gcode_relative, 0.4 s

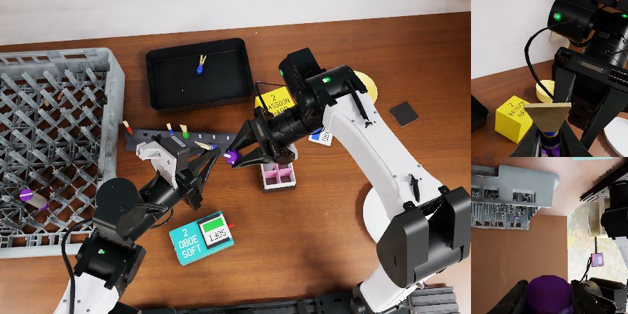R 280 -2 246, -22 83 -50, -97 -26 0, 29. L 275 40 293, 64 -76 -8, -72 -64 25, 13. Camera 21 11 915, 36 -2 -93, -8 -100 -1

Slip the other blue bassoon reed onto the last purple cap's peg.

T1 G91 G1 X0.2 Y0.2 Z-0.8 A-0.1 B0.1 C0.0 S0.0
T2 G91 G1 X0.0 Y0.0 Z0.0 A0.0 B0.0 C0.0 S0.0
